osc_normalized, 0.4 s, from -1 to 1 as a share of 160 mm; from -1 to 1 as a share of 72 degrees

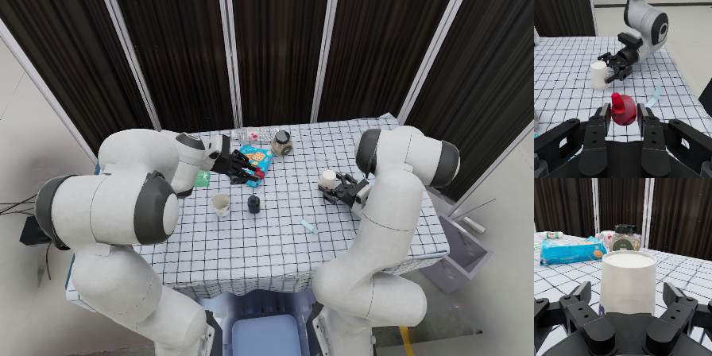R 520 -291 49, 78 61 -13, 61 -79 1, 82. L 447 0 231, -4 -85 -53, -100 4 0, 30. Camera -188 -7 1114, 57 -3 -82, -7 -100 -1

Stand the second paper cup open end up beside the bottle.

[0.077, 0.061, 0.001, 0.007, -0.001, 0.004, -0.74, 0.000, 0.000, 0.000, 0.000, 0.000, 0.000, 1.00]
